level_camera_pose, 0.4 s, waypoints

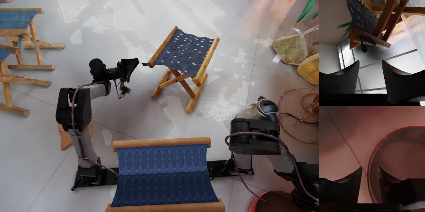R 570 778 0, 50 47 -73, -82 -2 -57, 36. L -123 583 609, 99 -4 16, -5 82 57, 51. Camera 850, -2 85 52, 100 2 0
R643695250550547427418498443036 L469646402599496516495582557051

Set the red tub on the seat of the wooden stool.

R643698250550547428418499442036 L469646402599496516495582557052
